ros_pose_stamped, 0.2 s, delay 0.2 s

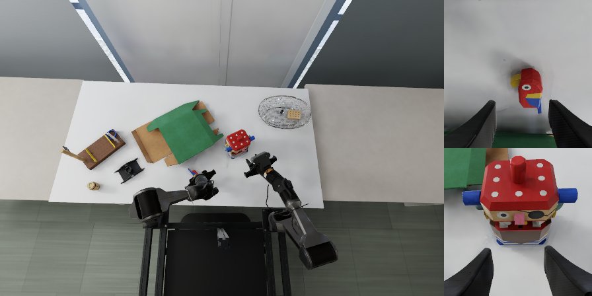R 268 -164 173, 64 41 -65, 52 -85 -2, 45. L 196 98 55, 42 25 -87, -55 83 -3, 48. Camera 0 0 1108, 32 -2 -95, 3 -100 3
right_pose: {position: {x: 0.2682, y: -0.1638, z: 0.1732}, orientation: {x: -0.874, y: -0.242, z: -0.402, w: 0.125}}
right_gripper: {position: 0.0455}
left_pose: {position: {x: 0.1965, y: 0.0978, z: 0.0549}, orientation: {x: -0.284, y: 0.925, z: 0.058, w: 0.244}}
left_gripper: {position: 0.0481}

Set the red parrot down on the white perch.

right_pose: {position: {x: 0.2682, y: -0.1638, z: 0.1731}, orientation: {x: -0.875, y: -0.242, z: -0.401, w: 0.124}}
right_gripper: {position: 0.0446}
left_pose: {position: {x: 0.1999, y: 0.1062, z: 0.0495}, orientation: {x: -0.284, y: 0.925, z: 0.068, w: 0.244}}
left_gripper: {position: 0.0479}
